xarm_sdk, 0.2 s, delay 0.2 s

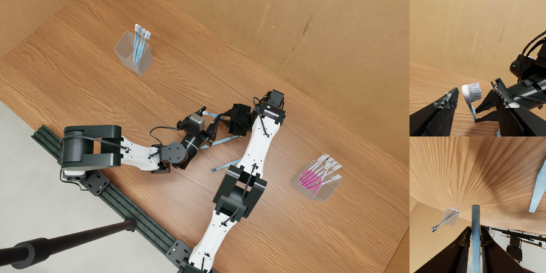R 448 -22 87, -16 74 -66, -84 -45 -30, 11. L 403 2 185, 99 9 5, 8 -97 21, 54. Camera 170 -147 946, 21 15 -97, 62 -79 1
right.set_servo_cartesian([448.4, -22.1, 87.2, -155.7, 43.7, -44.7])
right.set_gripper_position(93)
left.set_servo_cartesian([402.6, 2.4, 184.9, 77.5, -77.4, 107.5])
left.set_gripper_position(470)

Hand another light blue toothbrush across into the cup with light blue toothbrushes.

right.set_servo_cartesian([451.1, -19.2, 111.8, -150.9, 41.4, -40.6])
right.set_gripper_position(0)
left.set_servo_cartesian([404.5, 7.0, 190.4, 75.2, -77.5, 109.7])
left.set_gripper_position(472)
